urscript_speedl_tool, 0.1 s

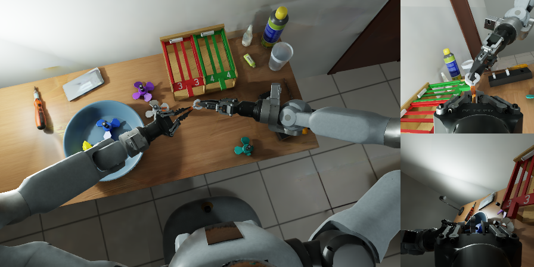R 7 898 313, -96 19 20, 26 83 50, 32. L -34 917 298, 78 26 57, 48 33 -81, 9. Camera 1109, 0 97 23, 100 0 0

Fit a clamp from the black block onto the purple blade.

speedl(in_tool([0.000, 0.000, 0.000, 0.00, 0.00, 0.00]), a=5) # right
rq_move(154) # right
speedl(in_tool([0.000, 0.000, 0.000, 0.00, 0.00, 0.00]), a=5) # left
rq_move(255) # left
